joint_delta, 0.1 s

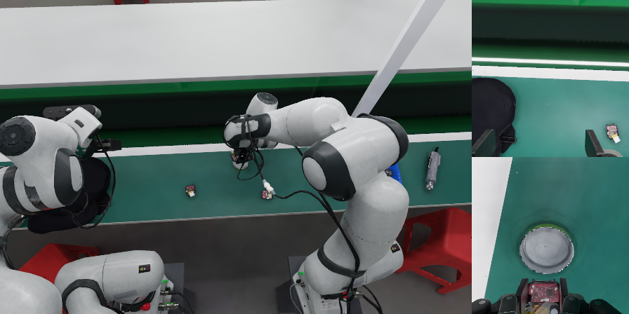R joints 14 18 12 -130 25 148 74, 471 -38 63, -9 26 -96, -95 -33 0, 36. L joints 4 -63 7 -160 4 124 6, 347 371 386, 46 2 -89, 4 -100 0, 90. Camera -99 6 1113, 48 -3 -88, -6 -100 1

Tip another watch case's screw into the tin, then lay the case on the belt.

R502505499503498501501484
